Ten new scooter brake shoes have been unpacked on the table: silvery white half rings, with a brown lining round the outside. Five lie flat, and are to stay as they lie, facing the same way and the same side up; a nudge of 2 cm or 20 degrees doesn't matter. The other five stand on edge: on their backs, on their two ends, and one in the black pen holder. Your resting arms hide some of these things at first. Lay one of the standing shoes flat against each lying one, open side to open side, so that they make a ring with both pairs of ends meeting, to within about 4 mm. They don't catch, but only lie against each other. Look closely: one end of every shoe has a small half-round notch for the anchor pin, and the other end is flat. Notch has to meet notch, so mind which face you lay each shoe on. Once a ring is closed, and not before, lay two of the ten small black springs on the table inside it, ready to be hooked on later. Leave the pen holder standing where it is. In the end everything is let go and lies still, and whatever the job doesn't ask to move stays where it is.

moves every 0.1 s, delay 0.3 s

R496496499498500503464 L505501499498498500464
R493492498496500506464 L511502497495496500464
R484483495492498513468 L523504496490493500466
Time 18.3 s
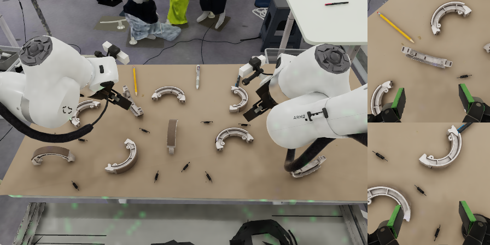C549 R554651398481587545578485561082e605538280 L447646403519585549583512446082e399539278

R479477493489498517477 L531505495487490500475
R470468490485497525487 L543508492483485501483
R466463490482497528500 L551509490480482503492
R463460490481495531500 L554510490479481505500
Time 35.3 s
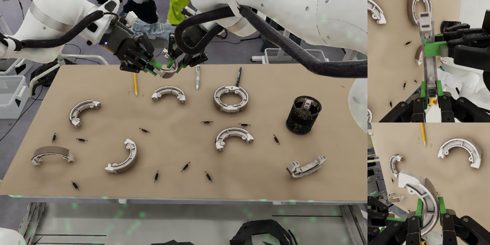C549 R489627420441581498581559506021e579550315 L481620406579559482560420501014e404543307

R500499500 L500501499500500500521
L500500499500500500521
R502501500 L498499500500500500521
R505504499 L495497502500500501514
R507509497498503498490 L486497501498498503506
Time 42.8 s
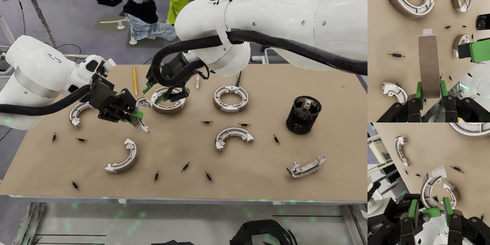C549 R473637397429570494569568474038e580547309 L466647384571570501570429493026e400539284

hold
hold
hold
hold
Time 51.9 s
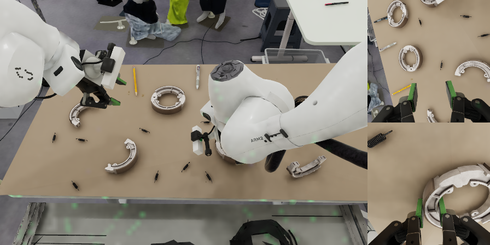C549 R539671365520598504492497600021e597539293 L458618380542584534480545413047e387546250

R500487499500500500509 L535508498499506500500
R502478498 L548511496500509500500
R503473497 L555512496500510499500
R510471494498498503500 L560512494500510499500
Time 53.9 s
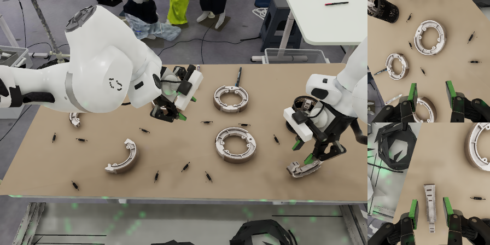C549 R575647352476597490463500593038e644553255 L502627375550584520456545423047e399539276

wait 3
R499503500
R498505499
R496512499
R495516499
R495519499
R495518499
R496513500
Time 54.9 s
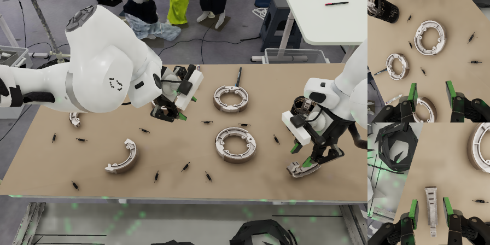C549 R574650351476596489462501593038e644553255 L502627375550584520456545422047e399539276

R497509501
R499504501
R500502501
hold
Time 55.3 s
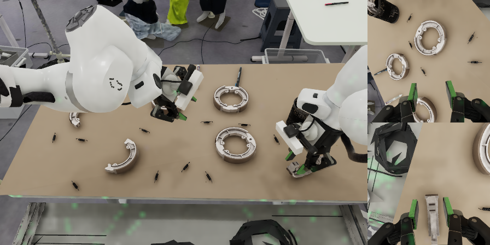C549 R572656350476596490462501593038e642551258 L502627375550584520456545422047e399539276

hold
hold
R500500501501501500462
R500500501501501500462
R500501500500500500466
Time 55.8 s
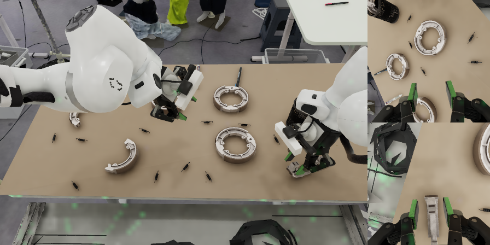C549 R572657350476596490462501593038e642551258 L502627375550584520456545422047e399539276

R500500499500500500475
R500496500500500500485
R500493500500500500487
R496486503498502500487
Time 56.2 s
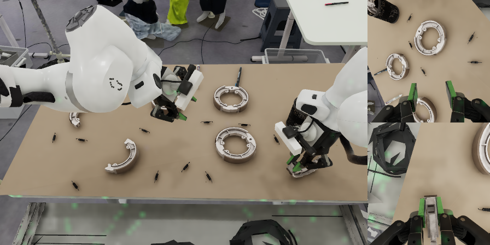C549 R572657350476597490463500593014e642551258 L502627375550584520456545422047e399539276

R492482505497505501487
R480478512493510503490
R473479517489514504490
R461482527483518504490
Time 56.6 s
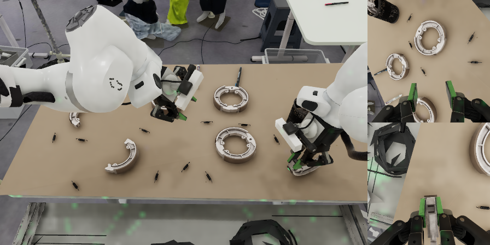C549 R571654351475596490465501594014e641550259 L502627375550584520456545422047e399539276

R454484533480521505490
R448486536478523505490
R448486536476524504490
R448486536474523502490
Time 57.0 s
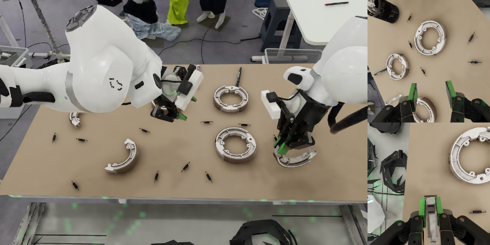C549 R559646359467592479487518598014e633544272 L502627375550584520456545422047e399539276

R447487538474522502490
R447487538473520500490
R448486538472520500490
R450485537472518499490
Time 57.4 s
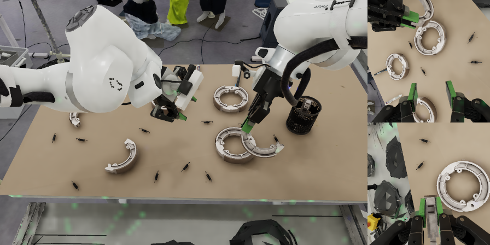C549 R537641372454580462520551584014e609540295 L502627375550584520456545422047e399539276

R451486536473517498490
R460487529476512498490
R466488525480509498490
R478491517487506498490
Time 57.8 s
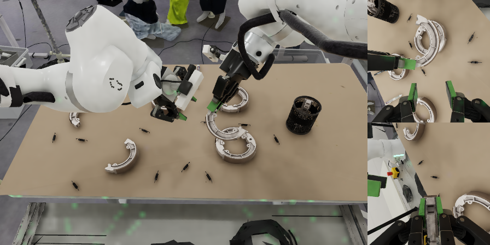C549 R515638386443564448542577548014e583549313 L502627375550584520456545422047e399539276

R485493511492504499490
R493495504496502500490
R498497502
hold
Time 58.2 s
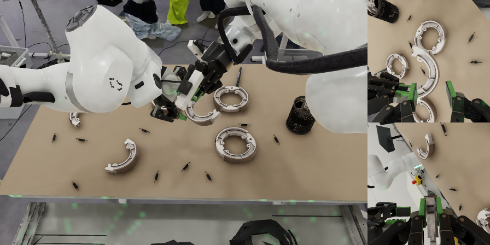C549 R503635395439553441550584523014e573559326 L502627375550584520456545422047e399539276

R499497499
R499498499
hold
hold
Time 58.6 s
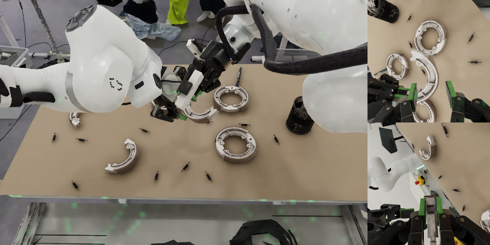C549 R502634395438551441550584520014e573560327 L502627375550584520456545422047e399539277

hold
L501503501
L503506502
L507513503
L510516503
L510519504500499500500
L510517504
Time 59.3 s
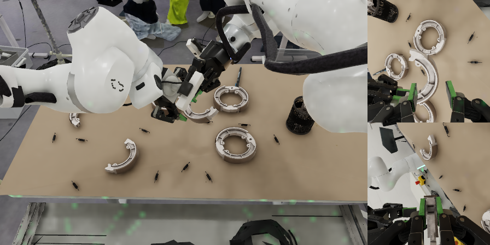C549 R502634395438551440550584520014e573560327 L503629376550584520456545422047e400539278

L508512503
L506508502
L502503501
hold
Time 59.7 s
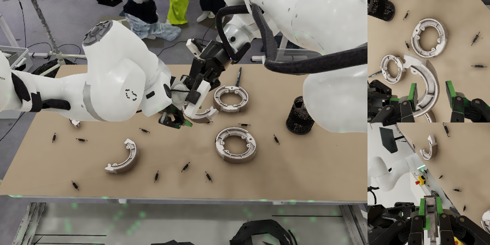C549 R502634395438551440550584520014e573560327 L506636377549585520456544422047e404539283

hold
hold
hold
L500500500500500500460
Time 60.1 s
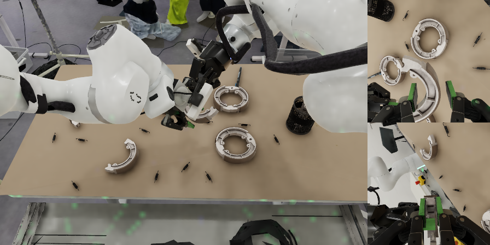C549 R502634395438551440550584520014e573560327 L507638377550585520456544422047e406539284

L500500500500500500460
L500500500500500500460
L500500500500500500465
L500500500500500500473
L500500501501500500479
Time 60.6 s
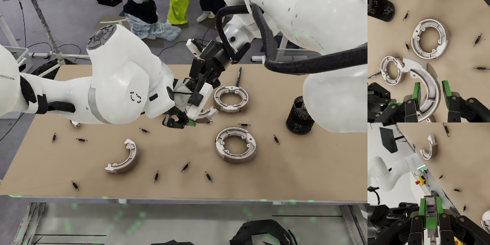C549 R502634395438551440550584520014e573560327 L507638377550584520456544422031e406539284

L500500501501500500479
L500500501500500500479
hold
hold
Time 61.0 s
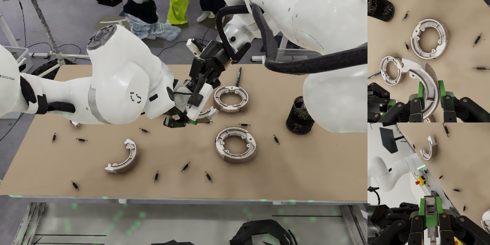C549 R502634395438551441550584520014e573560327 L507638377550584520456544422021e406539284

hold
hold
R500500500500500500522
R500500500500500500522
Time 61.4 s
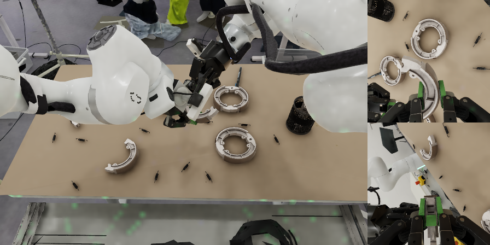C549 R502634395438551441550584520014e573560327 L507638377550584520456544422021e406539284

R502498502500500500521 L498501499
R506497506500501499512 L496503495
R516495508500502496500 L490505494498497500490
R525495508499502493500 L484506495497494501490
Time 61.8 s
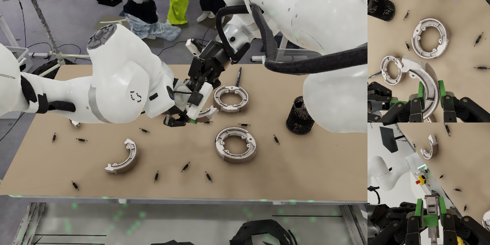C549 R502634395438551440550584520028e573560327 L507638378550584520456544422021e406539284

R540495507499505486500 L473509500493489502490
R550496506498508481500 L466511504489484502490
R562499502499512474500 L458512511485477503490
R568503499499515470500 L454511515483472505490
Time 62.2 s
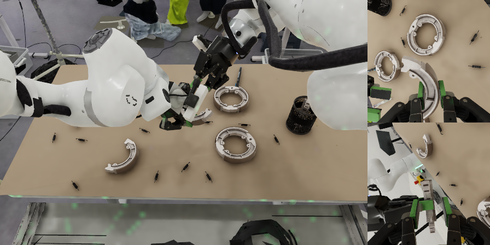C549 R509632398440555442557580517035e575559326 L503641377548586520461541417021e405539283

R572506497500518468500 L451511519483469507490
R572505496501520469500 L451510520483467507490
R573506496504521470500 L451512521485465507490
R573505496505522470500 L452512522486465507490
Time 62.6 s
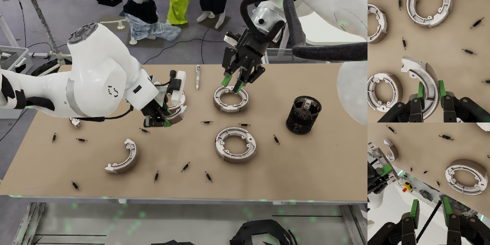C549 R535632400455575451585552502035e582551319 L485646382538591515494519402021e403539283

R571505496507523472500 L452512522488465508490
R570504497508523474500 L451511521488465508490
R558504497508519480500 L451512522490464509490
R549504498507515484500 L451512522491464510490
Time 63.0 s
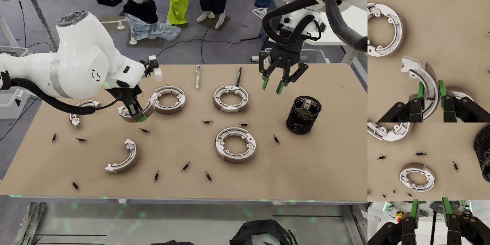C549 R565633400479592467596512474035e595543307 L464651391524597510544499410021e404539286

R532503500505511489500 L456513521493467510490
R521502500504507492500 L460514519494470509490
R509500501502503496500 L469513514496477507490
R505500501 L476512510498482506490
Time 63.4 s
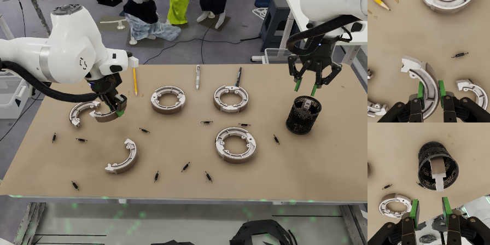C549 R588634399498598480586492449035e610540298 L443656400508600504584495446021e405540294

R501500501 L488508505499489504490
R502500502 L493507501500495502490
R502500502 L499503500
R502500502
